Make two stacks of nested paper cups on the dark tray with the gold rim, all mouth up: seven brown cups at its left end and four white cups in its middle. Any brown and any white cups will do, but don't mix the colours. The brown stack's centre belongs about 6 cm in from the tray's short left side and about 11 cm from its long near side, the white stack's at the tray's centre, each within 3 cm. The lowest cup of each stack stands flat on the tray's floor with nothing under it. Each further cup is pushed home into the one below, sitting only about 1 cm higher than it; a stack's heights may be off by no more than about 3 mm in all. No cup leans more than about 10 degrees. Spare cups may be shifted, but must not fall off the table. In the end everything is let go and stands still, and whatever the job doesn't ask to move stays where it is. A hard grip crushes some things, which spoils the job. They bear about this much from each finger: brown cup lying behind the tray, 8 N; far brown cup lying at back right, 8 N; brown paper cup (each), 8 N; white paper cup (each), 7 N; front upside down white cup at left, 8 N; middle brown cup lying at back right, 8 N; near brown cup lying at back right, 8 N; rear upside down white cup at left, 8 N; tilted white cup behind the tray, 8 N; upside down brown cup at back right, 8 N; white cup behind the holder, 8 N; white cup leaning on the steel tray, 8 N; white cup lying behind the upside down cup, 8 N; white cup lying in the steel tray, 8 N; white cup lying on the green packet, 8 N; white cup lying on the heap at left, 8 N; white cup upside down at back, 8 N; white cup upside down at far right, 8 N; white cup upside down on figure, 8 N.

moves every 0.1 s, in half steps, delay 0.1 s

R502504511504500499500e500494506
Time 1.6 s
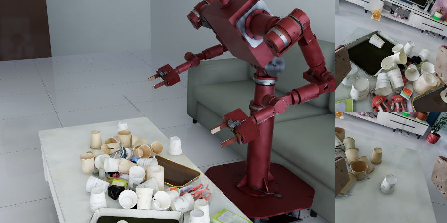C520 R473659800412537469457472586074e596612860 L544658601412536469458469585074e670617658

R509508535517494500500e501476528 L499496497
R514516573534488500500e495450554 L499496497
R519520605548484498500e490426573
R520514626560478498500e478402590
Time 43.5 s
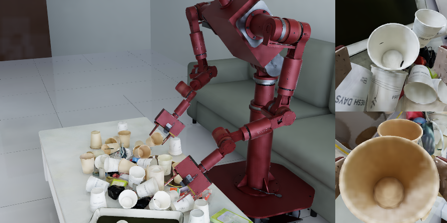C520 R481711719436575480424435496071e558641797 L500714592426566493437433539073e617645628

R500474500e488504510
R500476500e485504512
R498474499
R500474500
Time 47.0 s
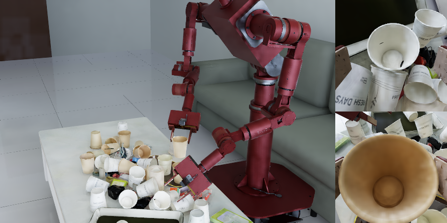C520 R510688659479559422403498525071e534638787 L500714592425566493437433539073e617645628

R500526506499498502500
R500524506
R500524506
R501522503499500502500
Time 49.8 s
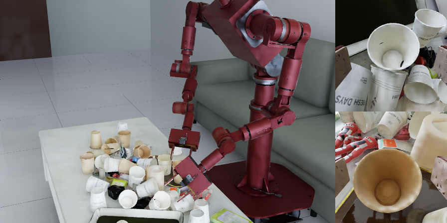C520 R511712661478558421403496524074e531636782 L500714592425566493437433539073e617645628

R501498503
R502498505
R500490506
R501484509
R502482511
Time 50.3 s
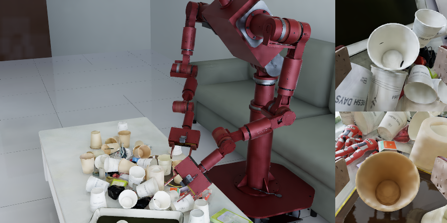C520 R511710662478558421403496524074e531637784 L500714592425566493437433539073e617645628

R502480511
R502488505
hold
hold
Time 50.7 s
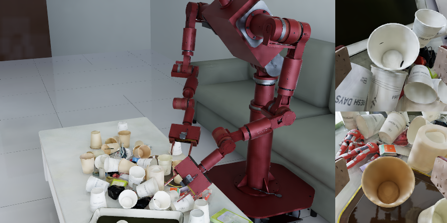C520 R511706663478557421403496524074e532638788 L500714592425566493437433539073e617645628

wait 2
R467504520499510496500e495504515
R387514572500532487500e485512548
R298518641499556480500e476518585
R242506702497572480500e468518612
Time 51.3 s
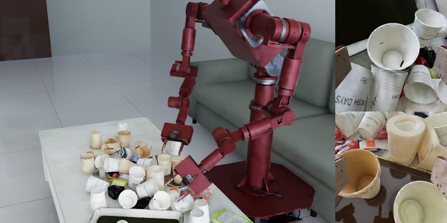C520 R494708674469559425408503540074e530640795 L500714592425566493437433539073e617645628

R242482723494572487500e467510614
R287462701493560495500e473500599
R365464636496538501500e481498565
R450484556499514502500e492498527
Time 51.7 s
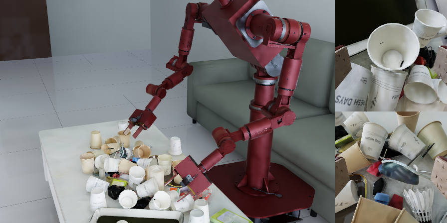C520 R445703716442559444438513577074e525642815 L500714592425566493437433539073e617645628

R492498510
hold
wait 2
R499516551506506496500e513502524
R498544665521522489500e542504573
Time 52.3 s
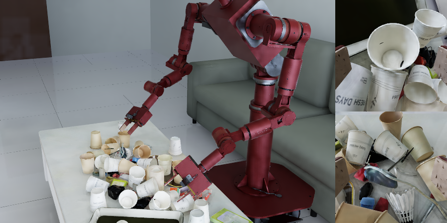C520 R441702722440559447442513580074e525641820 L500714592425566493437433539073e617645628

R503554750535532485500e564500606
R507532703529526491500e550494586
R507514592514512497500e522494540
R502504518
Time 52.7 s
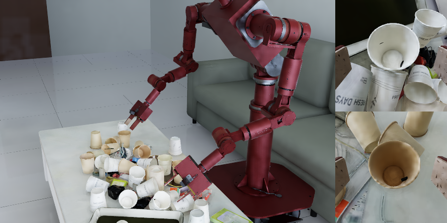C520 R442710761437572470457500590074e534641835 L500714592425566493437433539073e617645628

hold
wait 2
L493508502497502501500
L483514500
L480516501499502504500
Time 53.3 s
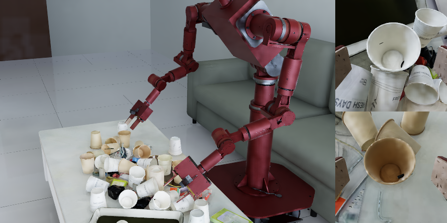C520 R443710762437572471458500591074e534641836 L499715592425566493437433540073e616645627

L480516501498504506500
L481516499498504506500
L479516499498502506500
L479516499
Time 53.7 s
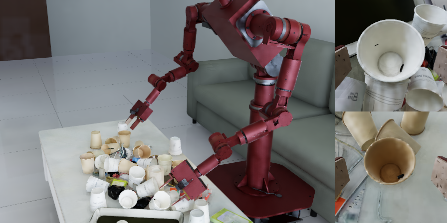C520 R443710762437572471458500591074e534641836 L495719593422563494441431542074e612644624

L479516499
L482512498
L484510498
L487508500
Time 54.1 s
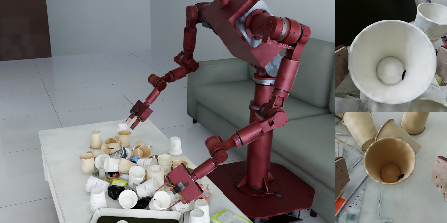C520 R443710762437572471458500591074e534641836 L491722593422562494442431542074e607644622

L490506498
L496502501497502501495
L500500500497502501495
L498500499500500500495
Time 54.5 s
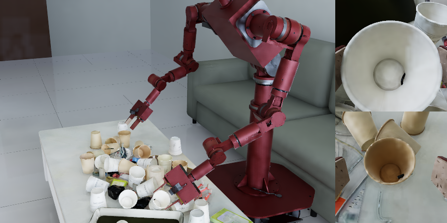C520 R443710762437572471458500591074e534641836 L489723593422562494442431543071e605644621

L500500500500500500495
hold
L500494500500500500509
L502490501
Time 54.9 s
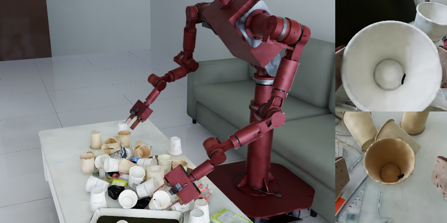C520 R443710762437572471458500591074e534641836 L489723593422562494442431544071e605644621

L504486501
L504482499
L504478501
L506476502
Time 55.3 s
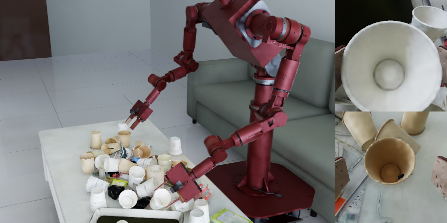C520 R443710762437572471458500591074e534641836 L490719592422562494442431544071e607644622

L506476502
L506476500
L504476499
L500476500
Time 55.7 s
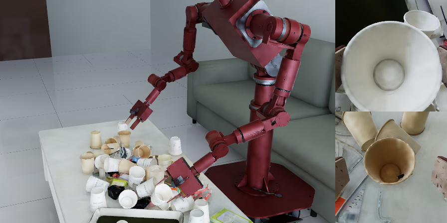C520 R443710762437572471458500591074e534641836 L491714593422562494442431544071e610644624

L499476502
L500476500
L500474500
L500474500
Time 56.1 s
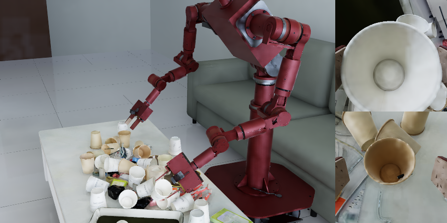C520 R443710762437572471458500591074e534641836 L491709593422562494442431544071e611645625

L500486500
hold
hold
hold
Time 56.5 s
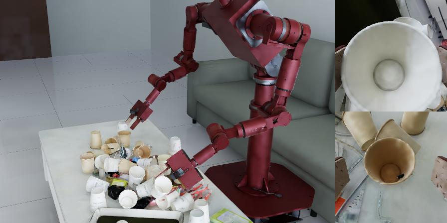C520 R443710762437572471458500591074e534641836 L491706593422562494442431544071e612645626

L487484525492512499500e497500503
L456442586468542499500e489500507
L435398651442568502500e482498508
L438374682430578506500e480498510
L463384665435570508500e481498512
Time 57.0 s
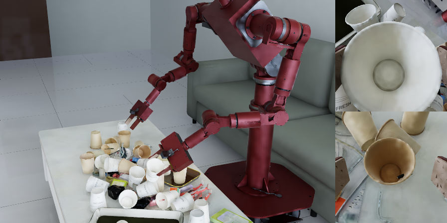C520 R443710762437572471458500591074e534641836 L481691615421561504466450580071e609644627

L483424605461542509500e488498509
L495470543485516505500e497500503
L500496506
hold
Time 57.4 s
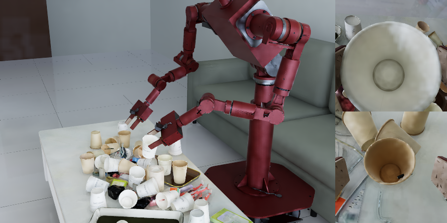C520 R443710762437572471458500591074e534641836 L477677635420559511492471595071e607644630

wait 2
L515534559489514494500e502500524
L553594689466548481500e508500571
L589616783452574480500e515496605
L579576727464560489500e514492586
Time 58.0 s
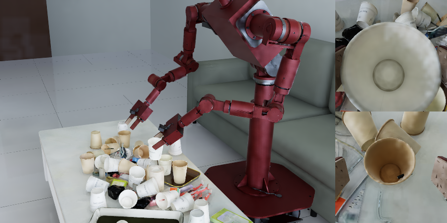C520 R443710762437572471458500591074e534641836 L485690660429568518515489598071e608644637

L538528601487526495500e507496539
L506504519
hold
hold
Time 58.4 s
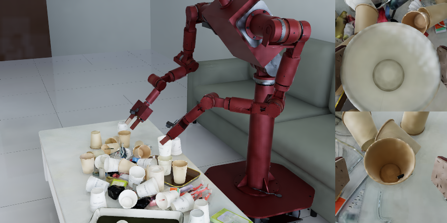C520 R443710762437572471458500591074e534641836 L492696682435572524533498594071e609643646

hold
L500506500
L501512498
L503516499
L503516499e493502472
L501514498e491502467
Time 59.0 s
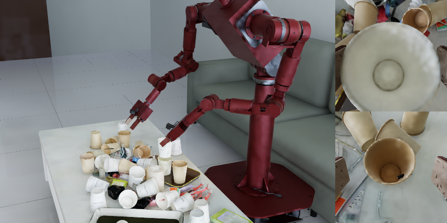C520 R443710762437572471458500591074e534641836 L493698682435572524533498594071e609643646

L499514496
L498518499
L499522502
L500522500e491500484
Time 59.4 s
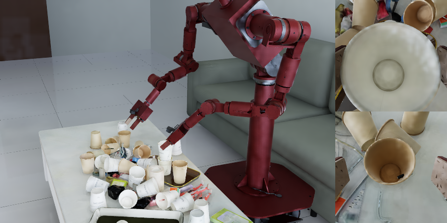C520 R443710762437572471458500591074e534641836 L493703681436573524533499594071e608643642

L500522500e490500480
L499522496
L501522498
L500522500
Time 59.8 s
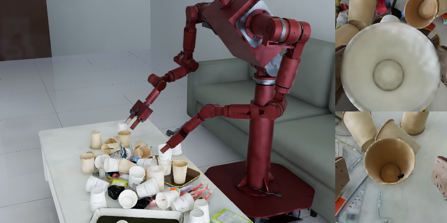C520 R443710762437572471458500591074e534641836 L493707681436573524533498594071e607644640

L500522500
L500522500
L500522500e490500488
L500512500e489500483
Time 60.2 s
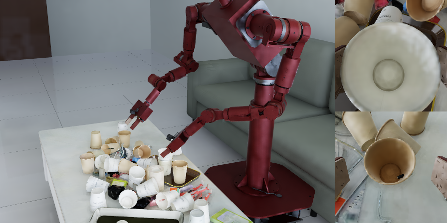C520 R443710762437572471458500591074e534641836 L493712681436573524533498594071e606644640

L499508497
L500508500
L500504500501500498514
hold
